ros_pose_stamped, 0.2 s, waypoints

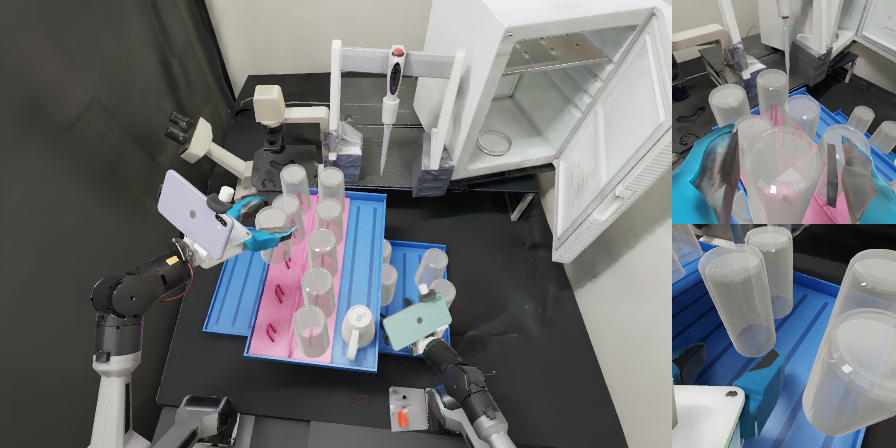R 235 -167 53, 78 28 -56, 35 -94 1, 79. L 310 93 382, 65 -63 -42, -69 -72 2, 55. Camera -124 -20 993, 56 -1 -83, -4 -100 -1
right_pose: {position: {x: 0.2350, y: -0.1674, z: 0.0529}, orientation: {x: -0.869, y: -0.159, z: -0.462, w: 0.079}}
right_gripper: {position: 0.0791}
left_pose: {position: {x: 0.3101, y: 0.0930, z: 0.3822}, orientation: {x: 0.783, y: -0.311, z: 0.497, w: 0.207}}
left_gripper: {position: 0.0552}

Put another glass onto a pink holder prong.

right_pose: {position: {x: 0.2349, y: -0.1675, z: 0.0528}, orientation: {x: -0.869, y: -0.159, z: -0.461, w: 0.080}}
right_gripper: {position: 0.0798}
left_pose: {position: {x: 0.3027, y: 0.0890, z: 0.3559}, orientation: {x: 0.780, y: -0.297, z: 0.505, w: 0.219}}
left_gripper: {position: 0.0145}
